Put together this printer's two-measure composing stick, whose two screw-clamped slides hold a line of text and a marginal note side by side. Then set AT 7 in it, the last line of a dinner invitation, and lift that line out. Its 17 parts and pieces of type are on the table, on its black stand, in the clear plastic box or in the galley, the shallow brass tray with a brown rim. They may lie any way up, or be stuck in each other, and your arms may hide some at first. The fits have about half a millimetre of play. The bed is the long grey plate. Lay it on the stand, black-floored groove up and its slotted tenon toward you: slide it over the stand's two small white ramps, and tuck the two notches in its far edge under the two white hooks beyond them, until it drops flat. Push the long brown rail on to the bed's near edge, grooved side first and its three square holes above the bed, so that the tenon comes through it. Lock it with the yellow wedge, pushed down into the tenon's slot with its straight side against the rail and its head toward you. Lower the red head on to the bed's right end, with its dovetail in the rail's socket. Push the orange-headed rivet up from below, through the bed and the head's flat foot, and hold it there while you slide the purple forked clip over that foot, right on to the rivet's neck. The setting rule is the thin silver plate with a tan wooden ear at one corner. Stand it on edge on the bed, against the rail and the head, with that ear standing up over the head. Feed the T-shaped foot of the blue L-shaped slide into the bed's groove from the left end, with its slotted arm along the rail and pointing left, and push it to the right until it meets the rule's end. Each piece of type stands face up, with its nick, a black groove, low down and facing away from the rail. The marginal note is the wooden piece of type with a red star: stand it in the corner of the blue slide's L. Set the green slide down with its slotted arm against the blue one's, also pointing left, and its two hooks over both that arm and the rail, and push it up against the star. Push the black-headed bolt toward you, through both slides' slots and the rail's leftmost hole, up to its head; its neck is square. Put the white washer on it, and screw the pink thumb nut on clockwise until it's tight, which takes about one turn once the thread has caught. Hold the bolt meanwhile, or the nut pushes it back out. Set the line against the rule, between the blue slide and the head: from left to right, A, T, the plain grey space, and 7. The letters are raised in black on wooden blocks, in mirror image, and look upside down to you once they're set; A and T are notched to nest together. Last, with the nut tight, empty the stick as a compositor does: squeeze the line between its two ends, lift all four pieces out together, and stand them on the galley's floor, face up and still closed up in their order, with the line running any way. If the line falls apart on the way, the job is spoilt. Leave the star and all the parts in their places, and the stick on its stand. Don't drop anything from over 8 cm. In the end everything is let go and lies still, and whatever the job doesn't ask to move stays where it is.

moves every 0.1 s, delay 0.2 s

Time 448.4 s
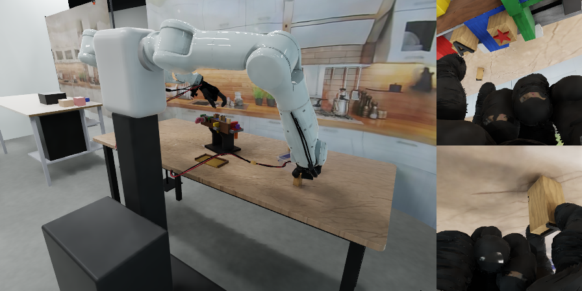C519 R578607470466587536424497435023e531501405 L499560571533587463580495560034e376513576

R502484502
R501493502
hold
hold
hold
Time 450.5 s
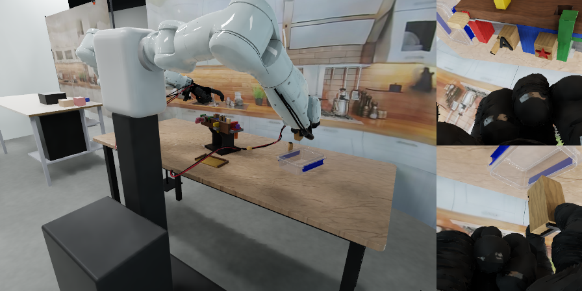C519 R572561480488582556432534435023e511490383 L494554562563556447562504578068e362522570

R481499524506498493490 L494496493493495496500
R475500530507498493490 L494496491492494496500
R481501521504498496490 L496498493494497497500
R482502521504498496490 L497501497
R480500526506498493490
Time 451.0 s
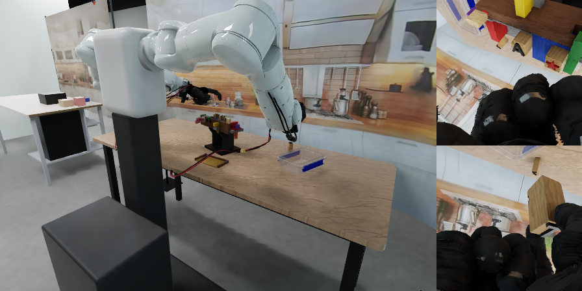C519 R564560490494578562437546437023e513491385 L492552558570546446557509582068e359524567

R473502531507497493490
R481502522505498496490e517503515
R481503522499499502490
R479503525495501506490
R474499531496501507490
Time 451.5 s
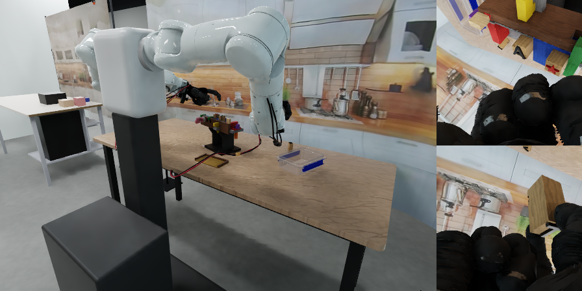C519 R556560501501574567442555440023e520493391 L492553558570546446557509582068e358525567

R482497522498501504490
R482497523497501505490
R480500526495502508490
R474496533495501508490
R482496523497501505490
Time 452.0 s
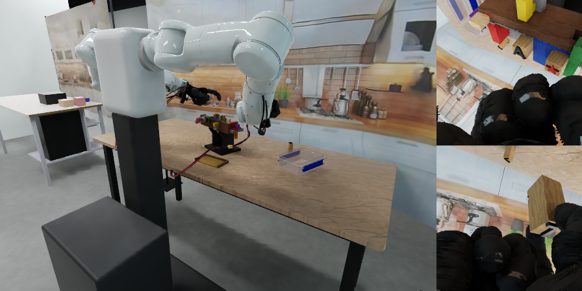C519 R546561513494579561433542438023e524495396 L492553558570546446557509582068e358525567

R482495524498500505490
R480499526495502507490
R475496532495501507490
R481496524497500505490
R482496524498500504490
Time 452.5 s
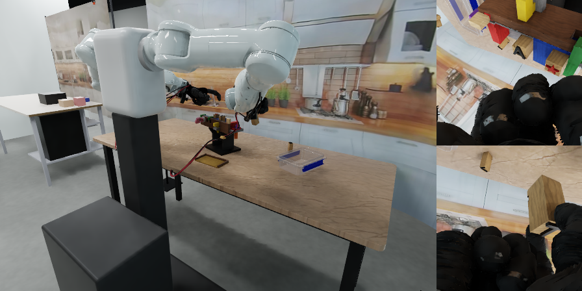C519 R536561526486584553426527438023e531498407 L492553558570546446557509582068e358525567

R480499527496502506490
R475497532495501507490
R483496523497501504490e508511527
R484496524498501503490e506512527
R480503526496502506490
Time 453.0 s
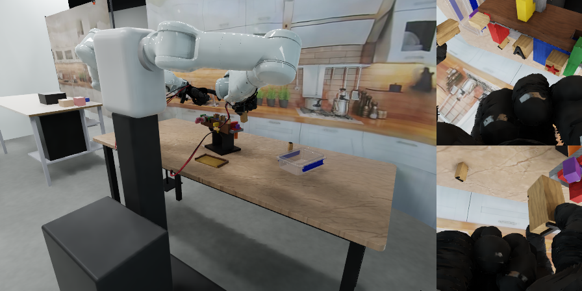C519 R527559538480585548423516438023e538501423 L492553558570546446557509582068e358525567

R475501531496501506490
R484498522497501504490
R484500523498500504490
R483504525497501504490
R481505525497501504490e483560522
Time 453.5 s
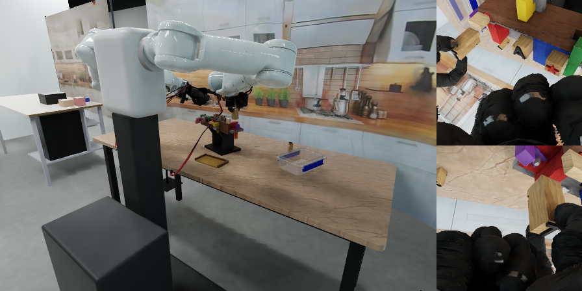C519 R518560549473587542420505440023e539508438 L492553558570546446557509582068e358525567

R484505520497503504490e480562517
R487509510498504506490e484544511
R490514505499502505490
R496515502
R498513503
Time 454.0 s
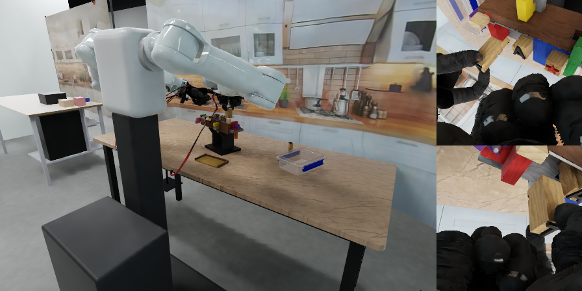C519 R512562558470587540419499441023e534523446 L492553558570546446557509582068e358525567

R498512501e492515500
R497511501e491517499
R496511501
R497510501
R498508502
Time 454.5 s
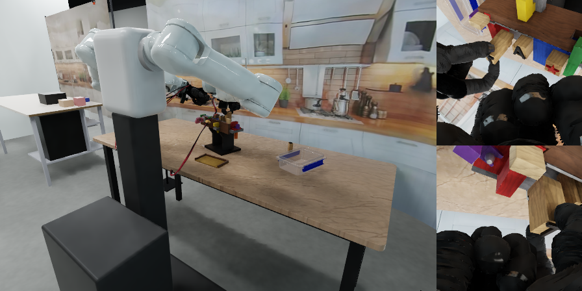C519 R511567559470587540419498442023e531529446 L492553558570546446557509582068e358525567

R499506502499500501490e492513499
R499504501e493511499
R498503500
R498502500
R499502500
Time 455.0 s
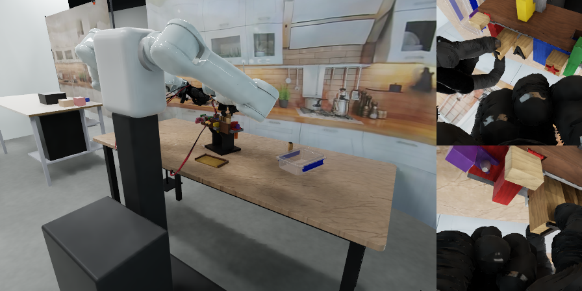C519 R511569559470587539419498442023e529532446 L492553558570546446557509582068e358525567

hold
hold
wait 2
R498502500
R497504500501500500490
R496506499
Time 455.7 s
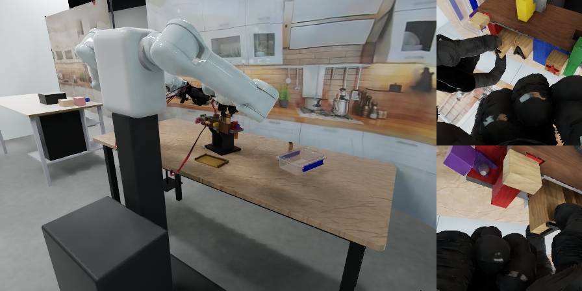C519 R511570559469587539419497442023e529533446 L492553558570546446557509582068e358525567

R496508498501500501490e489516494
R496507499e487518493
R495509498501500502490
R496505499
R498503499
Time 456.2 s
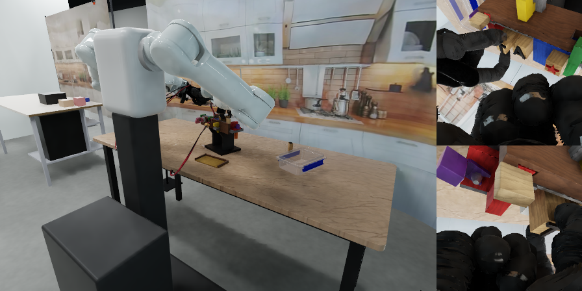C519 R509572559468585541419499441023e525538444 L492553558570546446557509582068e358525567

Re491510499
R498500500e489513498
R497502499
R498501499
hold
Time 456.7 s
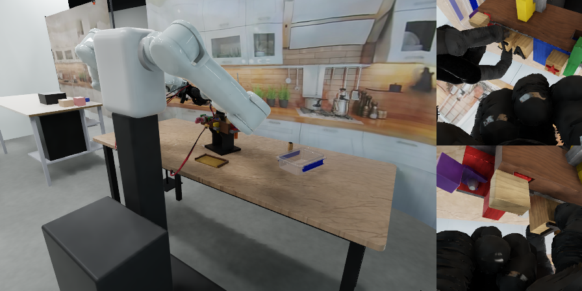C519 R508573559468585542419498441023e522541443 L492553558570546446557509582068e358525567

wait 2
R498500499
hold
Re495505500
Re495505500
hold
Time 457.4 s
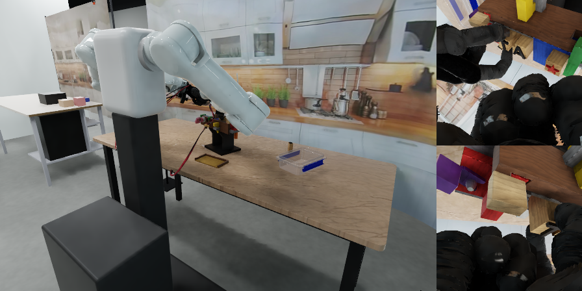C519 R508573559469585541419499441023e522542443 L492553558570546446557509582068e358525567

hold
hold
hold
R499500501500500499490
R498500502
R498501503
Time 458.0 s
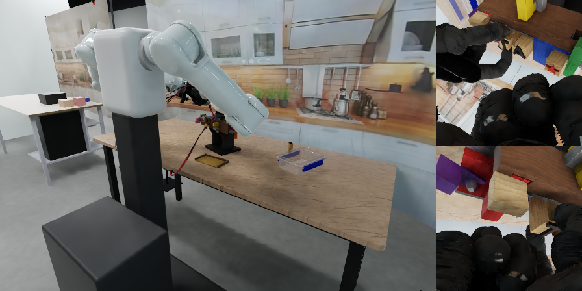C519 R508573559469585541419499441023e520544443 L492553558570546446557509582068e358525567

R498501503e488512501
R498501502e485514500
R498502502
R499502502500501500490
R499501502
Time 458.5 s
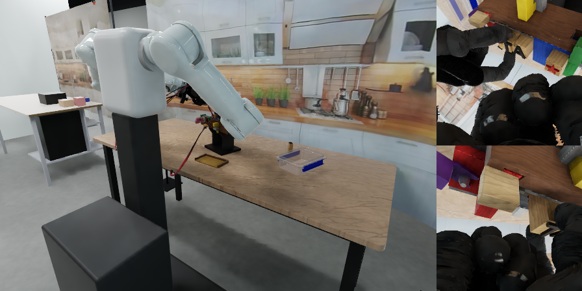C519 R507573560469585542419499441023e517547443 L492553558570546446557509582068e358525567

Re491508500
Re491508499
hold
hold
hold
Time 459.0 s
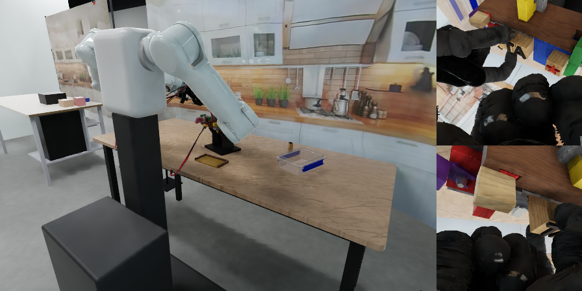C519 R506573561469585542419500442023e515549444 L492553558570546446557509582068e358525567

hold
R501502498500500500518
R502503497500500500518
R502502497500500500513
R503500498e495504497
R504496498e494505497
R503493497
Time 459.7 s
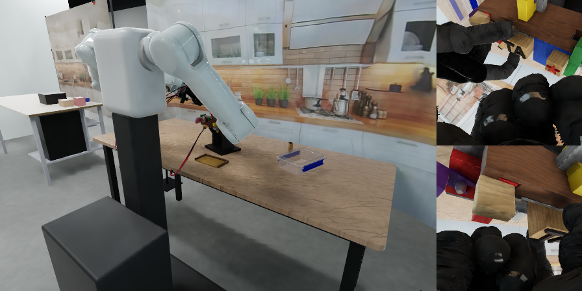C519 R506574560469586542419500441033e514549443 L492553558570546446557509582068e358525567

R505485495
R508479493
R512469491e503498496
R513463488e503498496
R508476493
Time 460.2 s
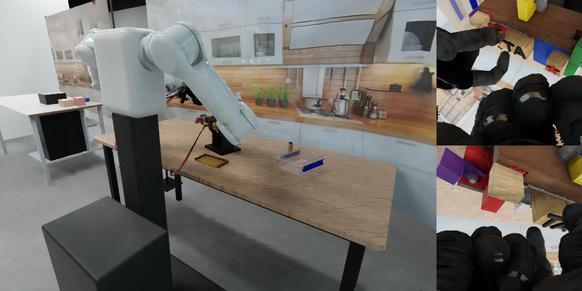C519 R508566557469586541419499441033e515549442 L492553558570546446557509582068e358525567

R506491498
R504499499
R504499499
R503499499
R503499499
R502499499
hold
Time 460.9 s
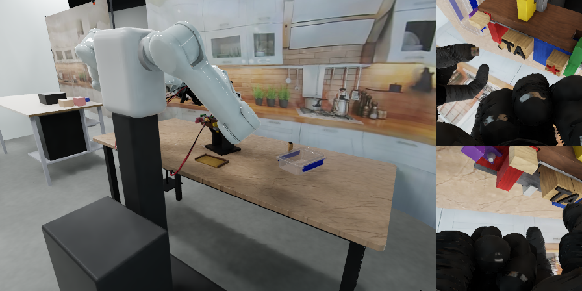C519 R510560555469585542419499441033e515548441 L492553558570546446557509582068e358525567

hold
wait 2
L487505505500497503500
L474510510500494506500
L473511511501494506500
L473511510501494506500
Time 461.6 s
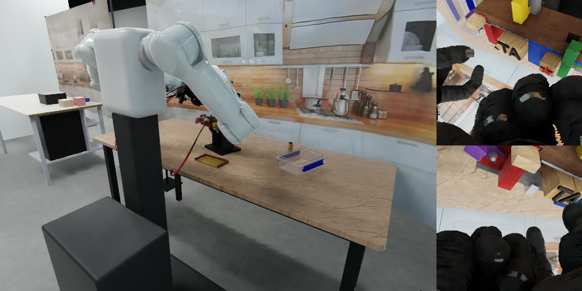C519 R510560555469585542419500442033e515548441 L487554560571549449553512584068e355523566

L470513510500493508500
L467514511500492509500
L478508508501494506500
L478509508501494506500
L473511509500492509500
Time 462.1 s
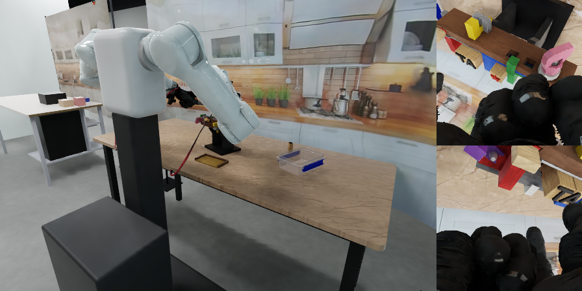C519 R510560555469585542419500442033e515548441 L473560566569558458541516590068e345517564

L469513511501491510500
L470511510501491509495
L469513510500490511495
L474510509501492509500
L474509509501492509495
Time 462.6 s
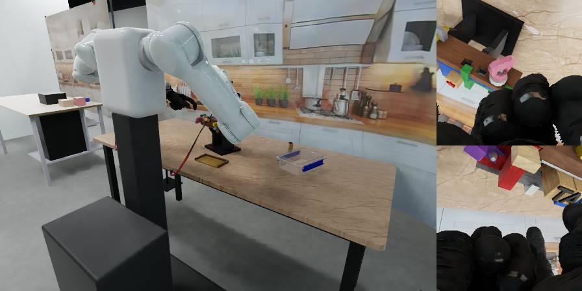C519 R510560555469585542419500442033e515548441 L457567571564571470521521596065e340511562

L470512511501490511495
L476510509501492509500
L475508511502491510495
L472506515503489512495e524445523
L472505517504489512500e524450520
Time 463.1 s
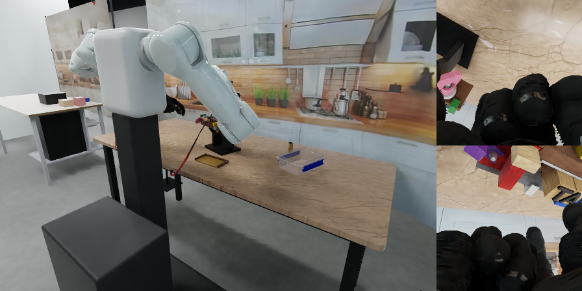C519 R510560555469585542419500442033e515548441 L445573574557579477506525597056e340503564

L463507523505487515495e525449517
L457508527506486517495e524454513
L467504523506490513500e517469508
L476504518504493510489
L472510513502491510489
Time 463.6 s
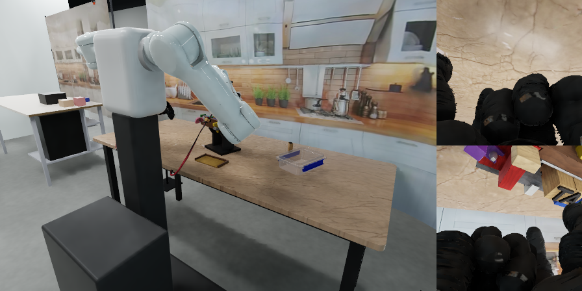C519 R510560555469585542419500442033e515548441 L430578581541590489481520596045e349487571

L476509511502492509500
L476510510501492509500e515488505
L472511513501491511500e518487506
L474509513502492510500
L475509512502493509500
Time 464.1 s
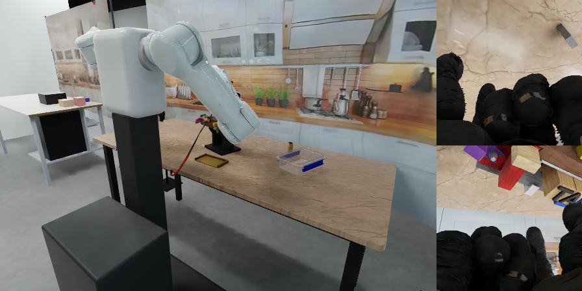C519 R510560555469585542419500442033e515548441 L415583586526597496462514591037e356481573

L470512511501492510500e518490504
L469513512500491510500e523487505
L470511515501493509500
L471511514502493508500
L472511510501493508500e521493504
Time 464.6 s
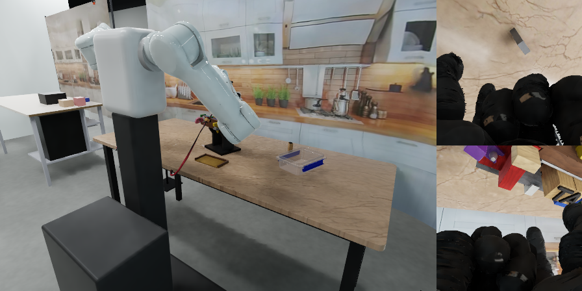C519 R510560555469585542419500442033e515548441 L401589592511599500447505585037e364478575

L478509509500495507500e526490504
L488503508501498504500
L490503506501499502500
L488504505501498503500e519492501
L488505505500497503500e525490501
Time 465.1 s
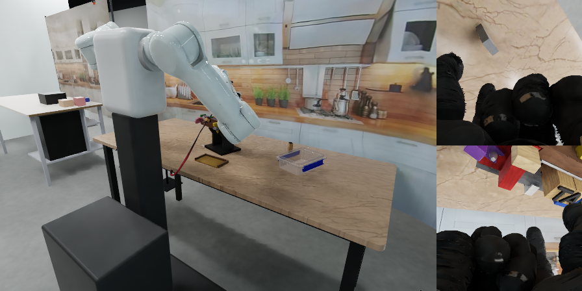C519 R510560555469585542419500442033e515548441 L393593595503600501442501581037e370476576

L491502507501499503500
L492501506
L493502503500499502500e515495500
L493503503e520494500
L494501506501500502500
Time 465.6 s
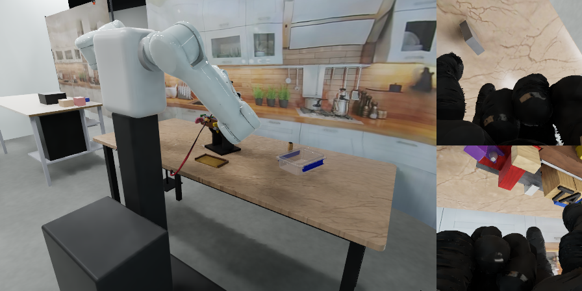C519 R510560555469585542419500442033e515548441 L388595596500600501438499579037e376474576

L494501504
L496501502
L498500501e507499500
Le507499500
hold
